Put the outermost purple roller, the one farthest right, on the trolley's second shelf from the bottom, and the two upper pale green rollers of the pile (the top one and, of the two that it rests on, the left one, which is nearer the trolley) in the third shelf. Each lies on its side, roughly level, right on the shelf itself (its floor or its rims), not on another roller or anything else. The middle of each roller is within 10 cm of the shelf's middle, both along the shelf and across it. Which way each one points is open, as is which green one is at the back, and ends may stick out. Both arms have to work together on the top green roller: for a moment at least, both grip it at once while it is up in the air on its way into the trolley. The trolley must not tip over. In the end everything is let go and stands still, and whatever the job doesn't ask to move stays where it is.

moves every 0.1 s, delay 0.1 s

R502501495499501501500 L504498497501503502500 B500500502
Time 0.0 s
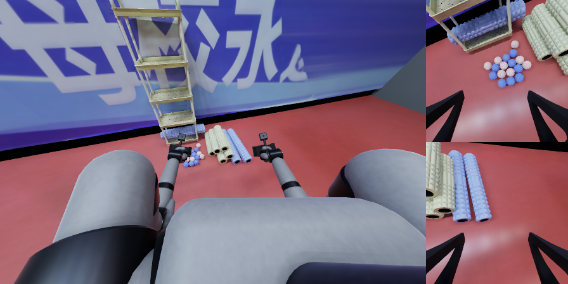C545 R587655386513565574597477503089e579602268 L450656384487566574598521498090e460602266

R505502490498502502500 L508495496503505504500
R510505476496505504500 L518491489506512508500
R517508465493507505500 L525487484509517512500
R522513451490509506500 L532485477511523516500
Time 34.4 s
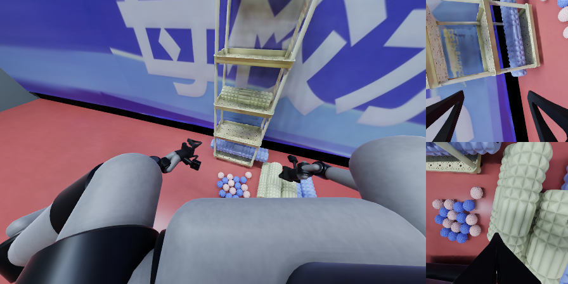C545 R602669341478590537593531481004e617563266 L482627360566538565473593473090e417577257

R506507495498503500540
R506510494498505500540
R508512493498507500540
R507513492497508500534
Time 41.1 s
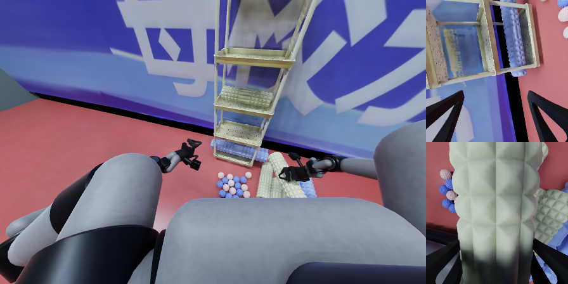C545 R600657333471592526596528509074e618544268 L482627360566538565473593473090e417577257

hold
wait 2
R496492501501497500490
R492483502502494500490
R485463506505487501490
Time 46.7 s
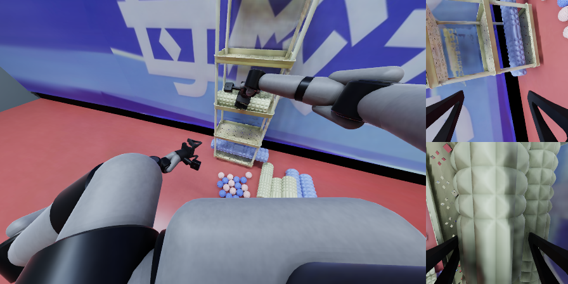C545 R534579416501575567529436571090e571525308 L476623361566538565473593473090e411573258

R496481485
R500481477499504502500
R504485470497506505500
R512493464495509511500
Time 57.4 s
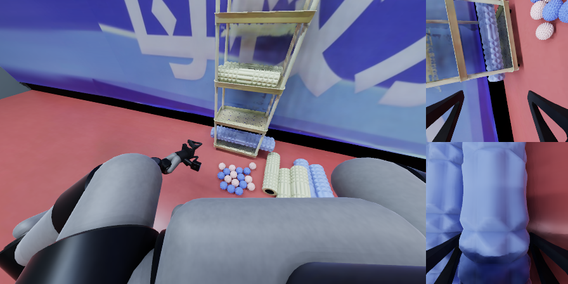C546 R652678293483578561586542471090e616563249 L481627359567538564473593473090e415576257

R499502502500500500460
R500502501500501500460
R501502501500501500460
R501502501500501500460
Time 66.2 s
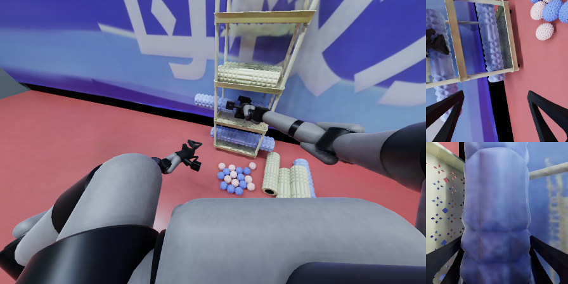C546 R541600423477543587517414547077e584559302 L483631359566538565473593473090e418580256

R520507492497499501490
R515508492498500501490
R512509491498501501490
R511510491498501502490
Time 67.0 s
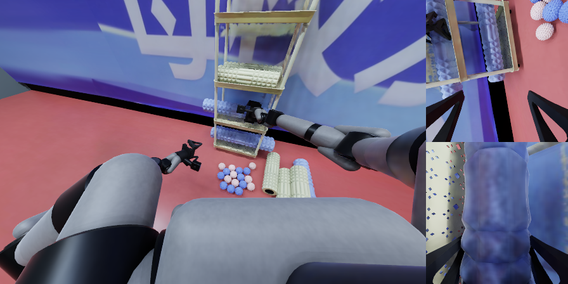C546 R553605417475548584518417553077e593558297 L483631359566538565473593473090e418580256

R497499500501500501513
hold
R499503500
R499503500
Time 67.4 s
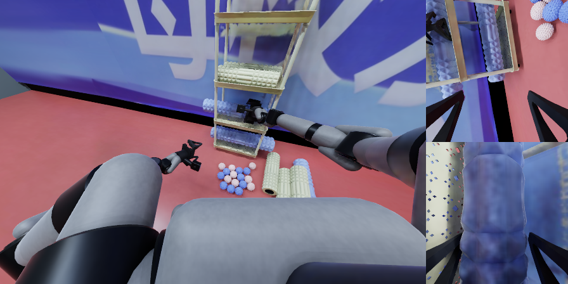C546 R552604417474547584518417552089e593558297 L483631359566538565473593473090e418580256

R500503500
R501504500
R501504500
R500503500
hold
R499500497
R498498495
R495494488499500499500
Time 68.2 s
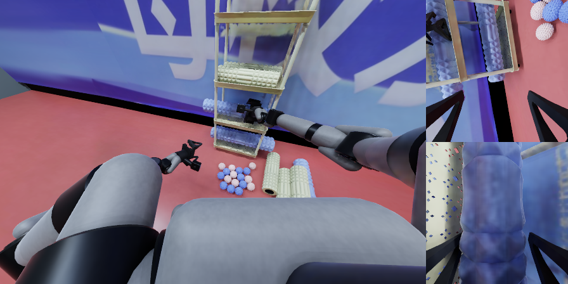C546 R551604417474547585519416552089e594558296 L483631359566538565473593473090e418580256

R496492482
R495489474497502499500
R495485469496503500500
R492485462494504501500
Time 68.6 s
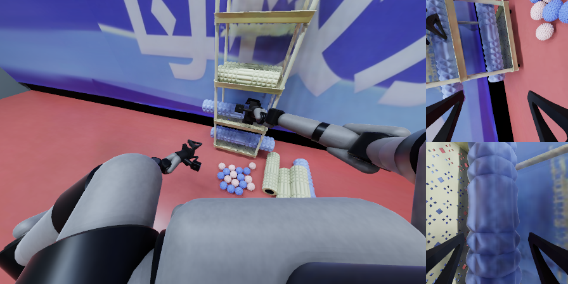C546 R548599409475549584520418553089e598554293 L483631359566538565473593473090e418580256

R492488458492505502500
R491490455490505502500
R491490454490505503500
R492491460491505503500
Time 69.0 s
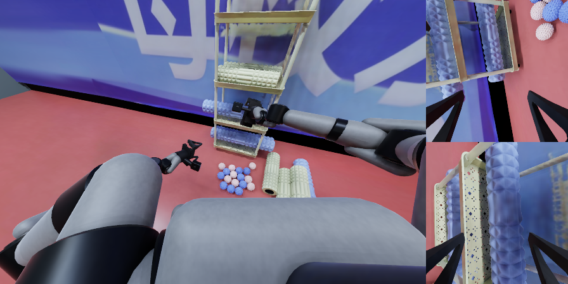C546 R542593392478556580527425561089e604548289 L483631359566538565473593473090e418580256

R494494466492505502500
R497497476494503501500
R499498484496502500500
R503500493
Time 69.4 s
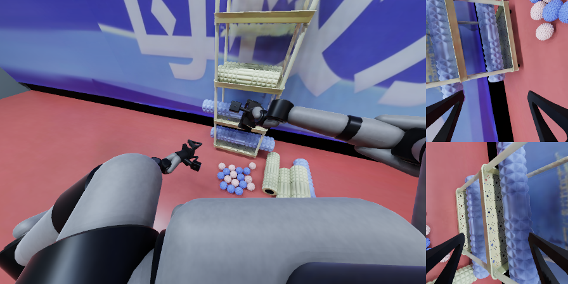C546 R538590380479563575533432566089e607545286 L483631359566538565473593473090e418580256

R503501497
R503502499
R503503499
R503502499
R503502499
R502502499
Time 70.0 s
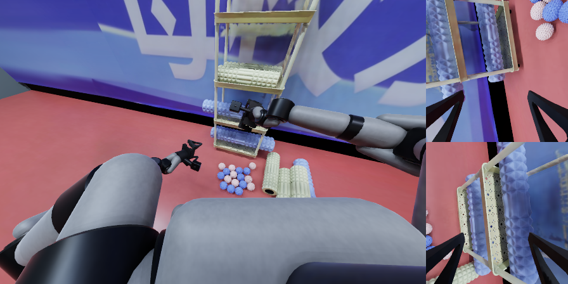C546 R539590380480563575534433566089e607545286 L483631359566538565473593473090e418580256

R500502499
R500503499
R500502499
hold
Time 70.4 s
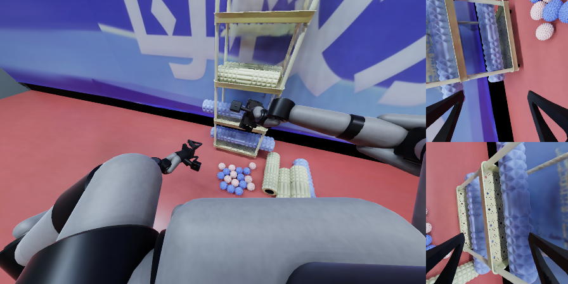C546 R539590380481563575534433566089e607545286 L483631359566538565473593473090e418580256

hold
hold
hold
hold
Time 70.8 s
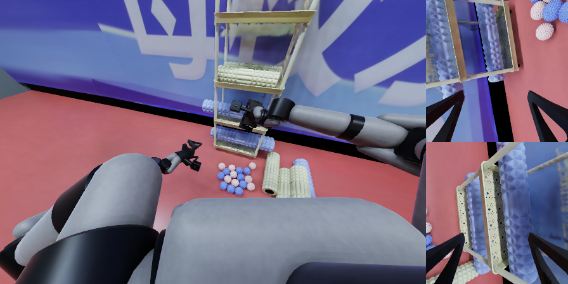C546 R539590380481563575534433566089e607545286 L483631359566538565473593473090e418580256

hold
hold
hold
hold
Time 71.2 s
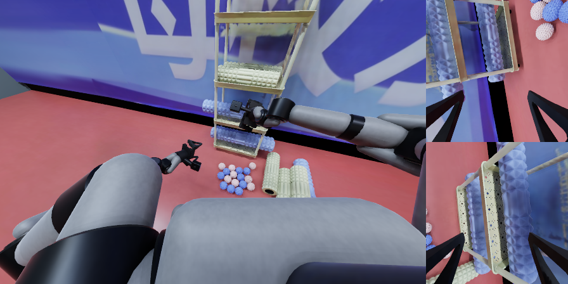C546 R539590379481563575534433566089e607545286 L483631359566538565473593473090e418580256

hold
hold
hold
hold
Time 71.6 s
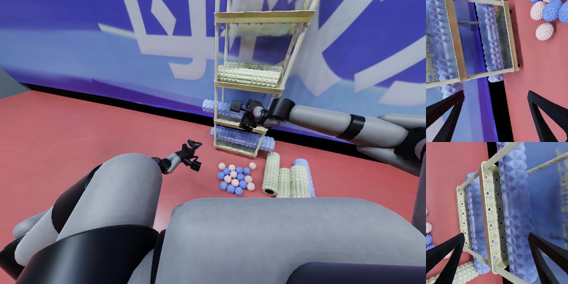C546 R539590379481563575534433566090e607545286 L483631359566538565473593473090e418580256

done
